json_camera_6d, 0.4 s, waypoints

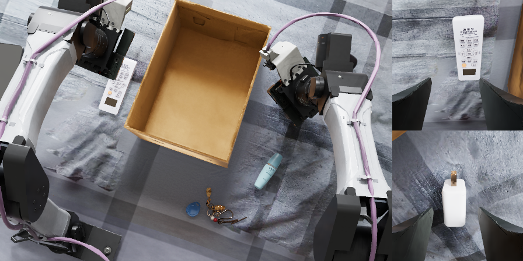R 219 -57 944, -25 -7 97, 73 -67 14, 57. L -196 -135 892, 10 -5 99, 92 39 -7, 62. Camera 965, 0 -18 -98
{"right": {"position": [0.219, -0.057, 0.944], "rotation": [-0.640, -0.736, -0.221, 0.726, -0.673, 0.138], "gripper": 0.057}, "left": {"position": [-0.196, -0.135, 0.892], "rotation": [0.388, -0.918, -0.088, 0.917, 0.394, -0.067], "gripper": 0.062}}

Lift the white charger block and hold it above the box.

{"right": {"position": [0.215, -0.059, 0.945], "rotation": [-0.642, -0.732, -0.227, 0.724, -0.677, 0.135], "gripper": 0.057}, "left": {"position": [-0.195, -0.141, 0.868], "rotation": [0.382, -0.905, -0.187, 0.910, 0.403, -0.092], "gripper": 0.063}}
